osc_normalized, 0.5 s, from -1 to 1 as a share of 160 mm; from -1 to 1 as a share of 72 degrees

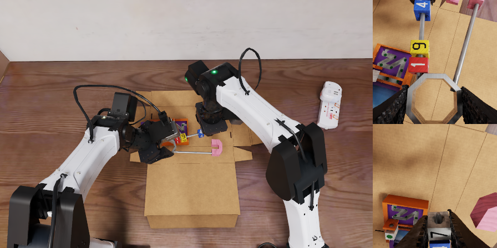R 360 -21 121, 0 4 -100, -97 -26 -1, 20. L 307 104 125, 17 -62 -77, -96 -29 2, 52. Camera -13 41 818, 50 1 -87, 0 -100 -1

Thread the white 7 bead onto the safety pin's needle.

[-0.023, 0.088, 0.003, 0.000, 0.000, 0.000, 1.00, 0.000, 0.000, 0.000, 0.000, 0.000, 0.000, 0.77]
